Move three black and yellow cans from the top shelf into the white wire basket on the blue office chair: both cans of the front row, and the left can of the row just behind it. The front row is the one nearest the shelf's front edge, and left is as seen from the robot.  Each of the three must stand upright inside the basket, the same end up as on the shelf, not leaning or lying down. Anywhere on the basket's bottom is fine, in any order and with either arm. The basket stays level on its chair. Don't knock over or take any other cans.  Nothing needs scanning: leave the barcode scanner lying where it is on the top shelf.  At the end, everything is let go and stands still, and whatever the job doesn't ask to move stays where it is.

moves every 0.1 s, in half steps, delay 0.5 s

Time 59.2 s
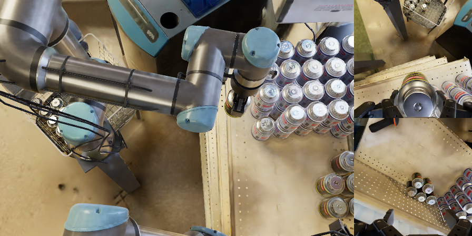C573 R599731248536589529444496583087 L543759346500600500521500598066

L424622731500426500490
L435590671500444500490
L400610704499432501490
L358630730499418501490
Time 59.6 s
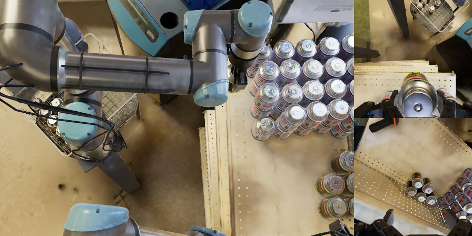C573 R599731248536589529444496583087 L543770368501600500496500600066

L375608689499432501490
L331626706500420500490
L368594647500442500490
L320612664500428500490
